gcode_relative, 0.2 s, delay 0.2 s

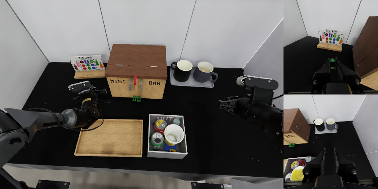R 282 -341 235, 73 -7 -69, -11 -99 -2, 24. L 440 206 84, 89 26 -37, 31 -95 8, 13. Camera 21 -49 638, 57 1 -82, 2 -100 0

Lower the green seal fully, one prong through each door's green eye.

T1 G91 G1 X0.0 Y0.0 Z0.0 A0.0 B0.0 C0.0 S23.9
T2 G91 G1 X-7.6 Y-17.6 Z0.2 A0.2 B0.5 C-1.5 S8.2
